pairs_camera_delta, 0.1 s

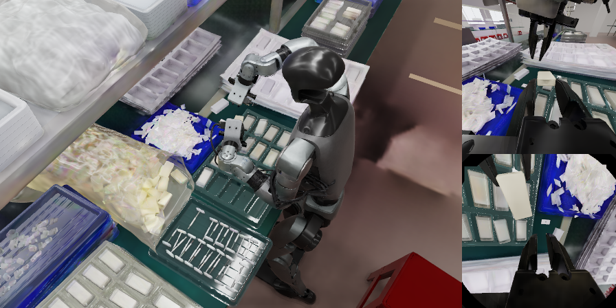R 19 -176 1301, -26 60 76, -89 -44 4, 13. L 20 -98 1255, 19 -69 70, 98 18 -9, 28. Camera 1070, 0 -60 -80

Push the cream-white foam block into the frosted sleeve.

R: position x=-9 y=-32 z=+26 rotation rx=+5.1 ry=-1.8 rz=+10.9 grip=-13 | L: position x=+0 y=+0 z=+0 grip=-28
